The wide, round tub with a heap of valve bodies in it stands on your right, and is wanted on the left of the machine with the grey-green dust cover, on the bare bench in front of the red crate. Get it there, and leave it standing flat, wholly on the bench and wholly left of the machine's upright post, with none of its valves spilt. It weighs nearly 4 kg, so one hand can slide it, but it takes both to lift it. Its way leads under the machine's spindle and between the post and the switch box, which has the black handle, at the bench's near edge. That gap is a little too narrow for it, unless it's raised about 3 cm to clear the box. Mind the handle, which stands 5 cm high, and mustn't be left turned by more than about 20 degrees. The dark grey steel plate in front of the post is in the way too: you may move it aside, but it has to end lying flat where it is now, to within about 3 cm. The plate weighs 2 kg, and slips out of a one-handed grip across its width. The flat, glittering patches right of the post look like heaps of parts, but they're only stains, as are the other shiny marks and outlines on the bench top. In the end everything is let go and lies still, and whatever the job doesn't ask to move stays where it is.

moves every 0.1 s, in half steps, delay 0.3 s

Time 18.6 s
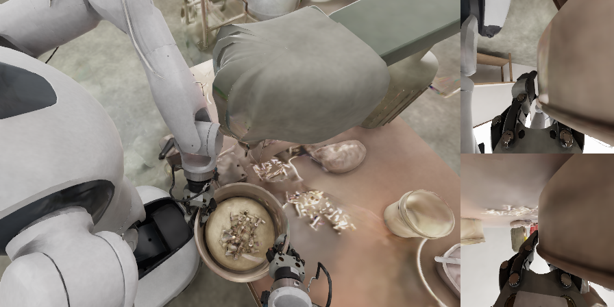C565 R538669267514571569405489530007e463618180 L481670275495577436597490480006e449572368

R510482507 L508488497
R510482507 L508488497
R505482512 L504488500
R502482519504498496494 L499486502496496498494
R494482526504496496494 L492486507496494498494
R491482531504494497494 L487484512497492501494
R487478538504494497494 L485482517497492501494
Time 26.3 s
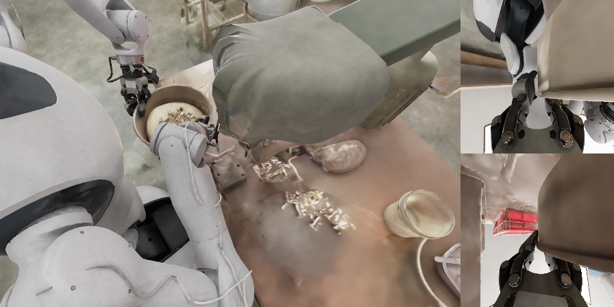C565 R486659351517575564406493534006e497644241 L429661361497580440597489481006e379552407

R505478538505508498494e506492541 L516494535496508500495
R509476540506508496494 L518494536496508498495
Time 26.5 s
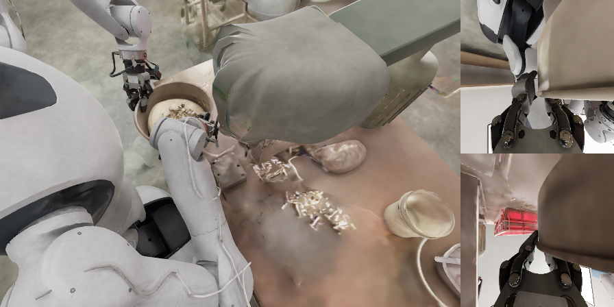C565 R486659354519574564407492536006e497644244 L430661365496580440597489478006e380552408

R509476540508508497494 L520492537498510499495
R510478538508508497494 L521492535498510499495
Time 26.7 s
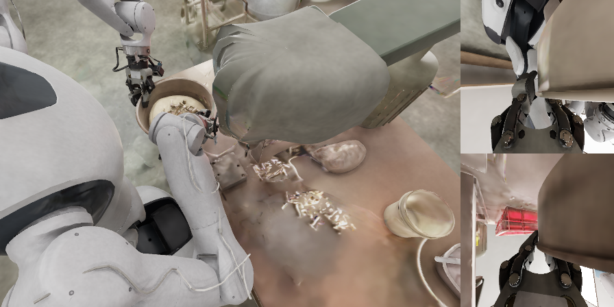C565 R487659356521575563408492539006e497644248 L431661370493579439596489475006e382552408

R512476538508508497494 L523492534498510499495
R513476536505508498494 L526492533498510499495
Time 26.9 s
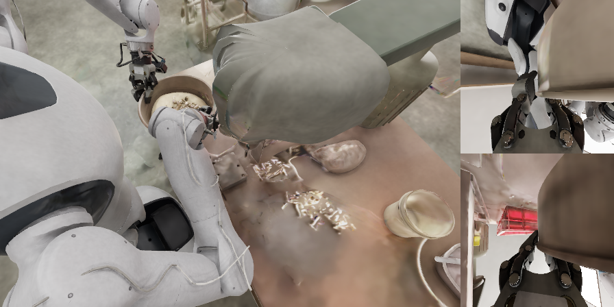C565 R488659359523575562410492542006e497644251 L432661374491579440595489472006e385552408

R516476535505508498494 L529494532496508498495e528512503
R518476536508508497494e479508532 L529494530496508498495e528514503
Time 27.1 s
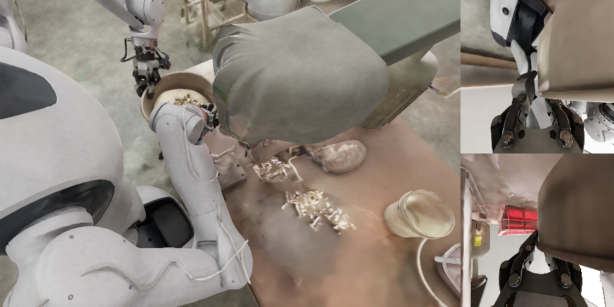C565 R489659362525575562411492545006e497643254 L434661379489580440594489469006e389553407

R521476535508508497494e476510530 L532494530498508499495
R520476532507510499494 L534492530498510499495
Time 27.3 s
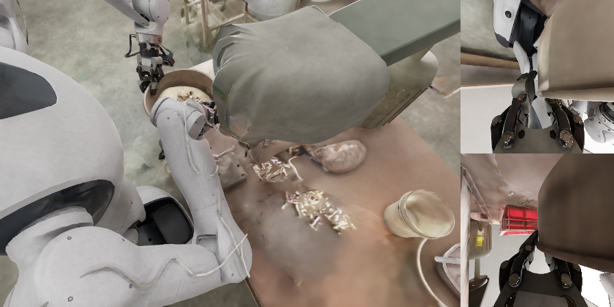C565 R490659364526575561412492548006e496644257 L436661383487579440593489466006e392554408

R522476531507508499494 L534492526498508499495
R524474532506506496494 L537492525499506497495
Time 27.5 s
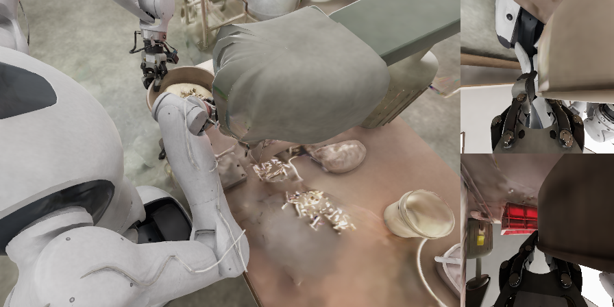C565 R493659366529574560414493550006e495644259 L438661387486579441592489463006e395555408

R528474534506506496494e482504527 L538492523497506496495
R529474535508504497494e478506525 L539492520
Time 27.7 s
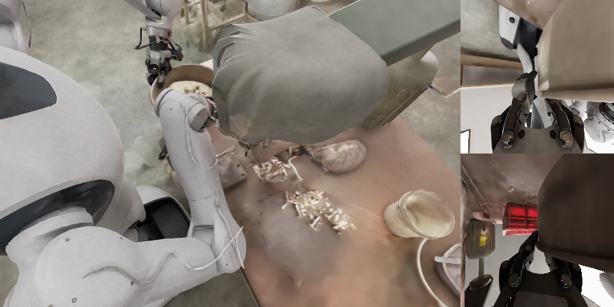C565 R494659368530575559415492552006e494644260 L440662389484579441592490461006e398556407

R526486529507502499494 L536500513
R525494526507502499494 L533508510
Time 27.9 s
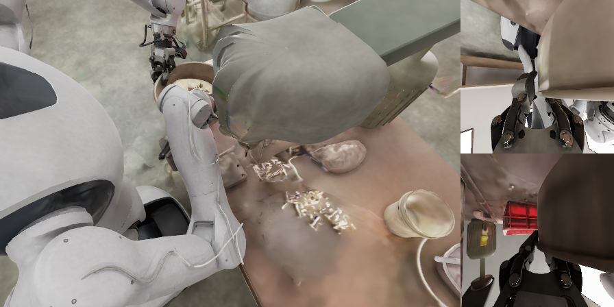C565 R497658370532575558416493554006e493644263 L444662393483580442591489459006e402558407

R520498523507502499494 L527514505
R516500521507500499494 L523516503
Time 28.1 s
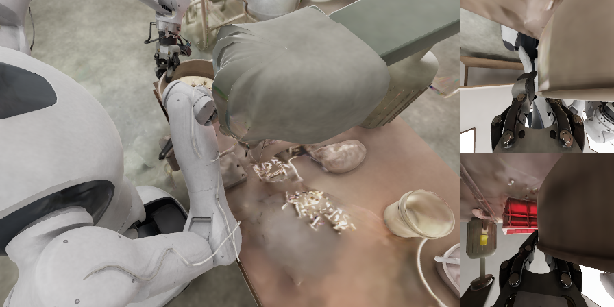C565 R500659372532575558417493555006e491645264 L447662396483580442590489458006e405560407

R512502520505500498494 L519518498
R511504519506500496494 L519518498
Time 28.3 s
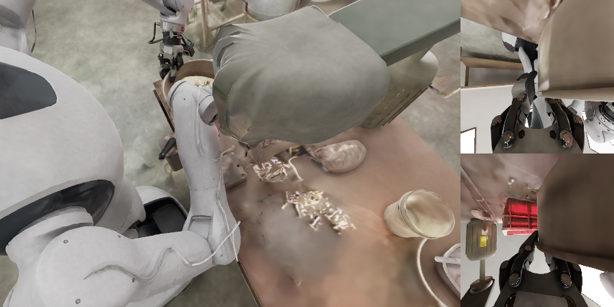C565 R502661374532575558417493555007e491645264 L449664397483580442590489458006e407562407

R509504518508500497494e479512501 L515518496
R508504515508500497494e478512500 L514518494
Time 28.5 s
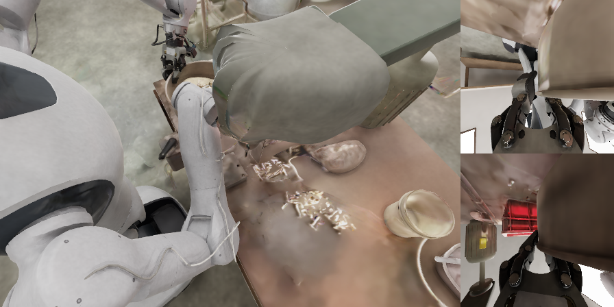C565 R503663374532575558417492555007e490646264 L450666398483580442590489458006e409564407

R506506514505500498494 L513520493
R506506514505500498494 L511520492
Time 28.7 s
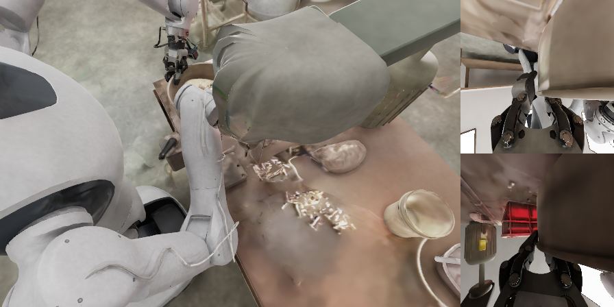C565 R504667375532575558417493555007e488647264 L451670398483580442590489459006e411567407

R504504515508500497494 L511516492
R503498513508500497494 L509512491
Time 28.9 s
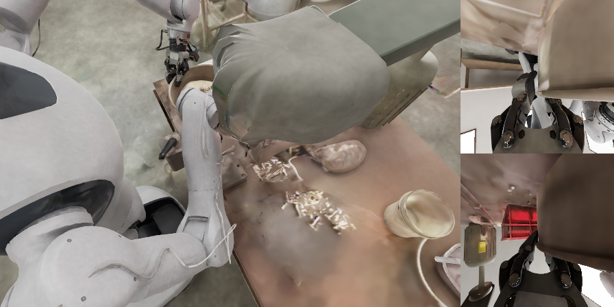C565 R504670375532575558417493555007e487648263 L452673399483580442590489458006e412569407

R503492513506500496494 L510508489
R504490513506500496494 L512506490
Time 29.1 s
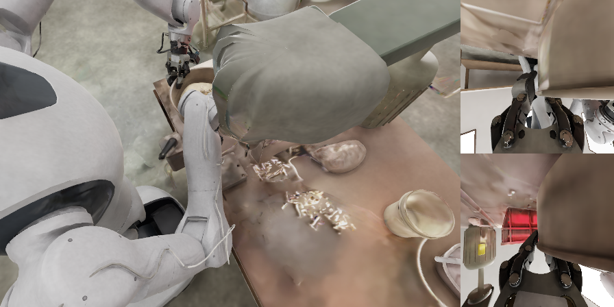C565 R505672376532575559417492555007e486649263 L452676399483580442590489458006e413571407

R504490513506500496494 L511504492
R502490514506500496494 L509504491e518502491
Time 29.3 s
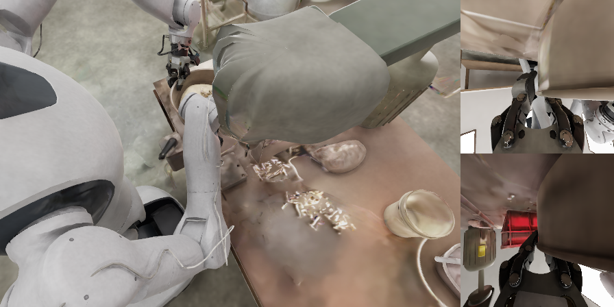C565 R504674375532575558417492555007e485649262 L452677399483580442590489458006e414573407

R500490513505500498494 L507506490e518502491
R498492513507500499494 L505508494
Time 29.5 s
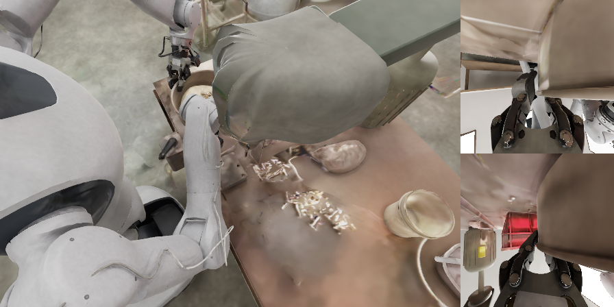C565 R505675376532575558417493555007e485649262 L452678399483580442590489459006e414574406

R496488513507500499494e485506504 L504506496
R494486513 L504506496
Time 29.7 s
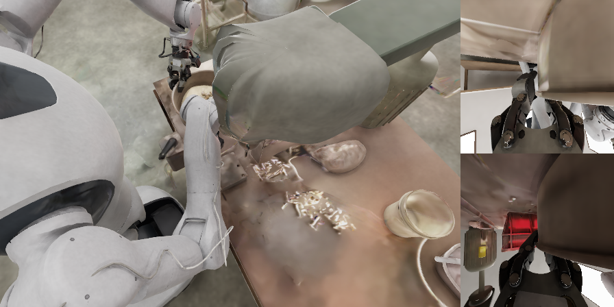C565 R506676376533574558417493555007e484650262 L452679398483579441590488459006e415574406

R492484512 L504506497
R492482512 L504506497
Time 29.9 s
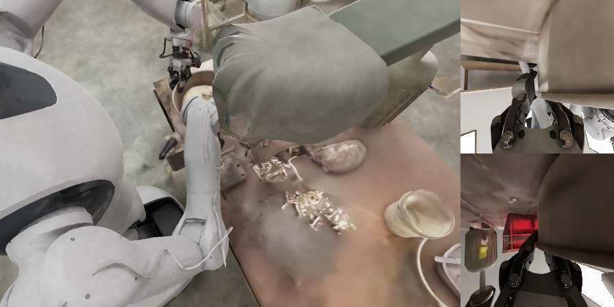C565 R506677376533574559417493556007e484650262 L453679398483579440590488459006e416574406

R494482513 L504506497
R494482513 L504506497
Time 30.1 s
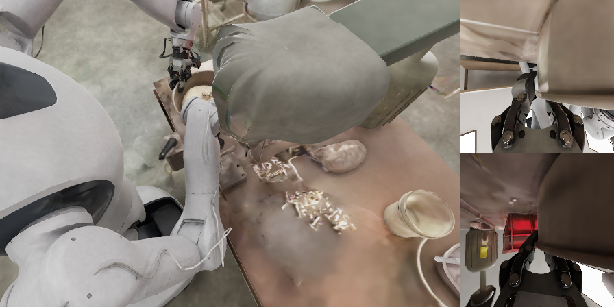C565 R506677376533574559418493556007e483650262 L453679398483579440590488459006e416574406

R492482512 L504506497
R494482513 L504506497
R494482513504498500528 L504506497502502501529
R494482513504498500528 L504506497502502501529
R490488511503498499520 L502502496500502500521
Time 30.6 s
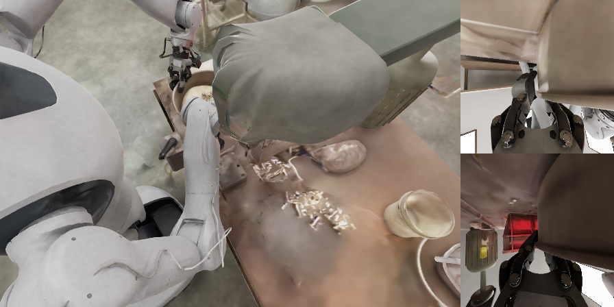C565 R506677376533574559418493556007e483650262 L453679398483579440590488459006e416574405

R498506499 L498502499500500500505
R499508497
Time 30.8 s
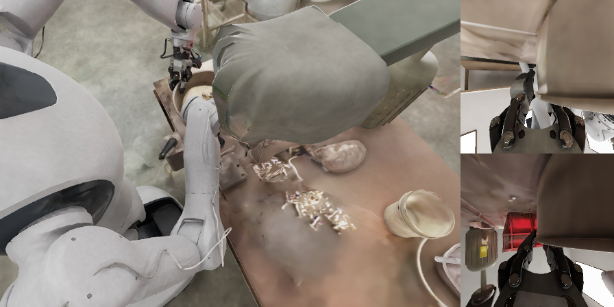C565 R506675377533573560417492556021e483650262 L453679398483579441590488458021e416574405

R499504497
R499504497
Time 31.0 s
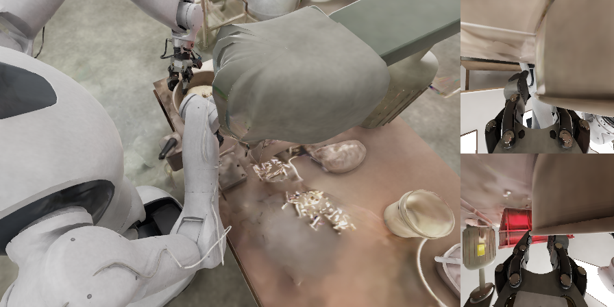C565 R505674378533572561417491555032e483650263 L453679398483579441590488458034e417574405

R499490497 L497486501
R501474498 L497472501
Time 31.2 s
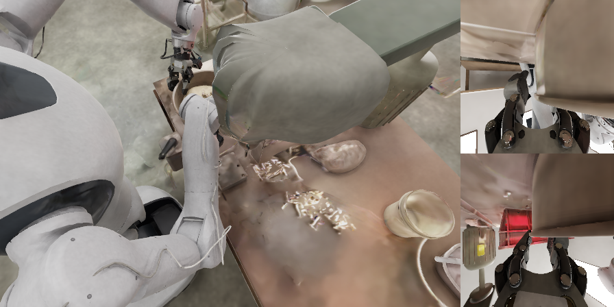C565 R505674378533572561417492555032e483650263 L453679397483579441590488458034e417574405

R501452498 L502454505
R500440496 L503444508
R496440489 L504444518
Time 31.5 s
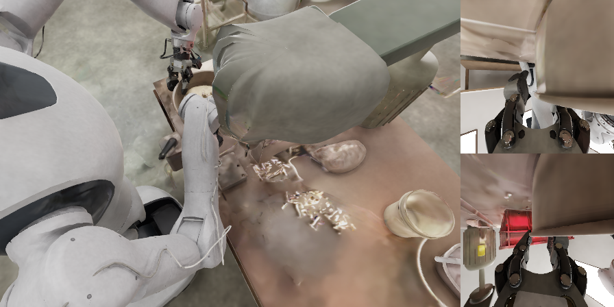C565 R505672377533573560417492555032e484650263 L453677397483579441590488458034e416572405

R494444481 L505448525
R488458474 L507460530
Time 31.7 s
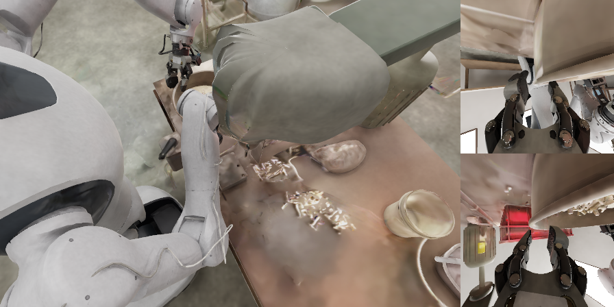C565 R504667377533573560417492555032e485649264 L453672397483578440590488458034e415569405

R487468473 L510470534
R492484485 L505486521
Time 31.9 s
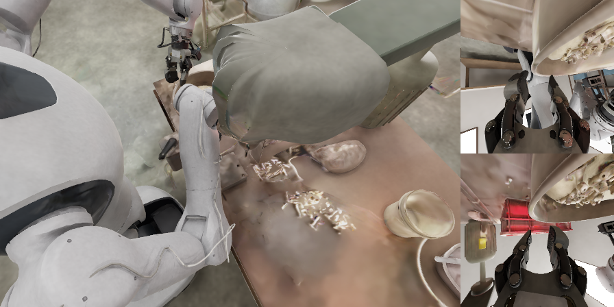C565 R503661375533573560417492555032e487648264 L454666399483578440590488458034e414567405

R498494495 L501496507
L499500502
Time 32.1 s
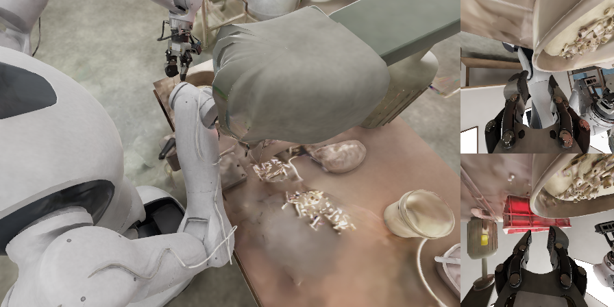C565 R502658372533573560417492555032e488647263 L455663403483578440590488458034e414566405

hold
hold
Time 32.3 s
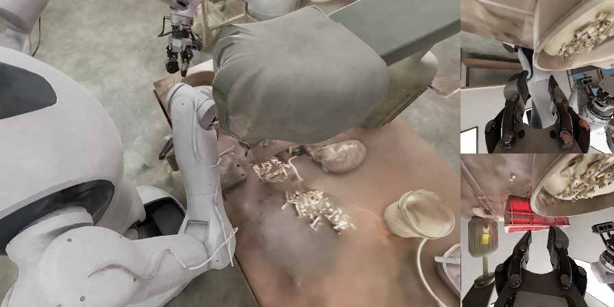C565 R501658371533572561417492555032e488647263 L455662403483579441590488458034e414566405

hold
hold
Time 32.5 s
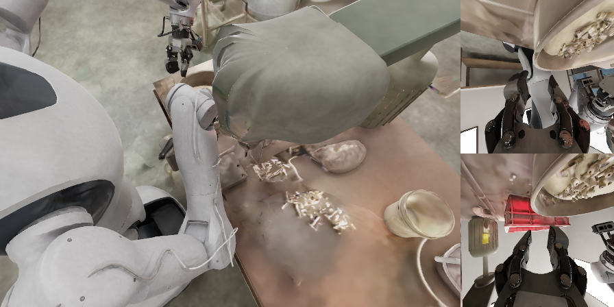C565 R502657371533572561417492555032e488647262 L455662403483579441590488458034e414566405

hold
hold
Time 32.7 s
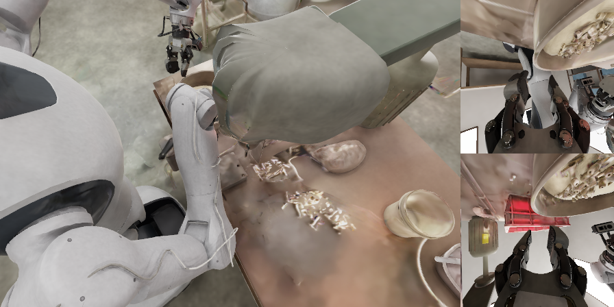C565 R502657371533572561417492555032e488647262 L455662403483579441590488458034e414566405

hold
hold
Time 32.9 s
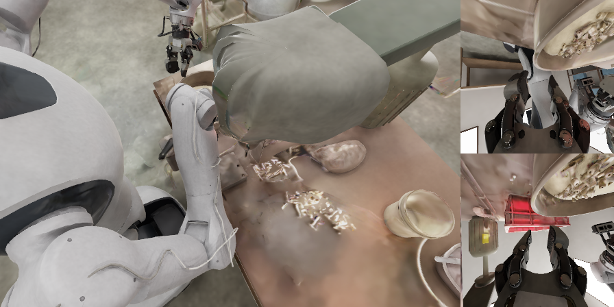C565 R502657371533572561417492555032e488647262 L455662403483579441590488458034e414566405

hold
hold
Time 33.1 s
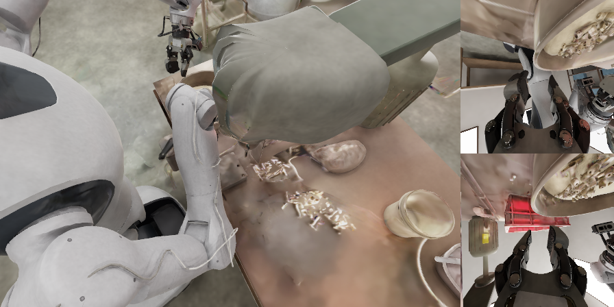C565 R502657371533572561417492555032e488647262 L455662404483579441590488458034e414566405

hold
hold
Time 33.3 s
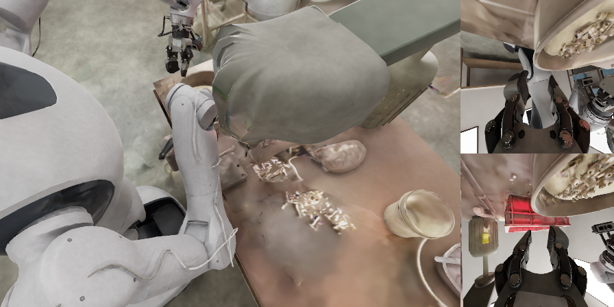C565 R502657371533572561417492555032e488647262 L455662404483579441590488458034e414566405

hold
hold
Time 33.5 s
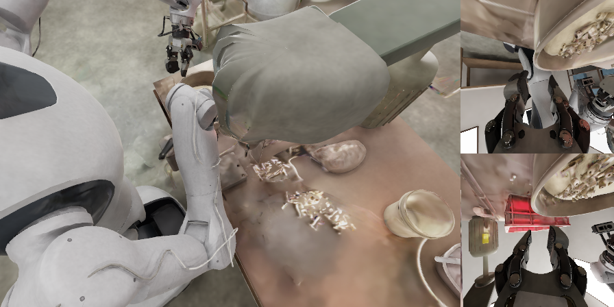C565 R502657371533572561417492555032e488647262 L455662404483579441590488458034e414566405

done
